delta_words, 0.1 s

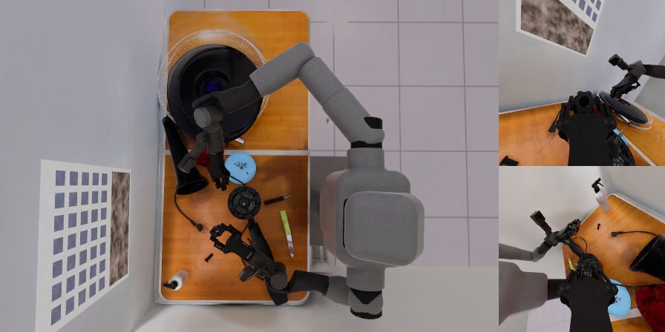R -99 1190 -12, 10 50 -86, -72 63 28, 20. L -108 1192 -169, -80 -14 59, 60 -29 75, 53. Camera 1407, 0 100 5, 100 0 0

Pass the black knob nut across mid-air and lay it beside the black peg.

R right 6 down 22 away 7 tipaway 10 ccw 11 tipleft 14 close 1 L left 5 down 39 near 41 tipnear 7 ccw 9 tipright 10 close 41
